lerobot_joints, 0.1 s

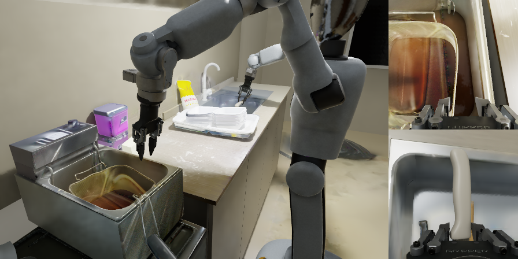R joints -119 -31 42 55 45 34 -61, 484 -605 186, 20 26 -94, 98 1 21, 31. L joints 96 71 12 -82 -123 26 55, 439 551 330, 18 -2 -98, -16 -99 -1, 38. Camera 10 1097 685, 41 -83 -37, -90 -44 0
{"right_j1.pos": -118.8, "right_j2.pos": -30.6, "right_j3.pos": 42.0, "right_j4.pos": 55.0, "right_j5.pos": 45.5, "right_j6.pos": 34.1, "right_j7.pos": -60.5, "right_grip.pos": 30, "left_j1.pos": 96.3, "left_j2.pos": 71.1, "left_j3.pos": 12.3, "left_j4.pos": -82.4, "left_j5.pos": -122.7, "left_j6.pos": 26.1, "left_j7.pos": 54.8, "left_grip.pos": 37}

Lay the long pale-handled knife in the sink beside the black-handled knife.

{"right_j1.pos": -121.0, "right_j2.pos": -29.9, "right_j3.pos": 44.4, "right_j4.pos": 53.0, "right_j5.pos": 45.2, "right_j6.pos": 34.6, "right_j7.pos": -61.3, "right_grip.pos": 0, "left_j1.pos": 96.9, "left_j2.pos": 71.0, "left_j3.pos": 12.9, "left_j4.pos": -81.8, "left_j5.pos": -123.3, "left_j6.pos": 26.3, "left_j7.pos": 54.6, "left_grip.pos": 37}
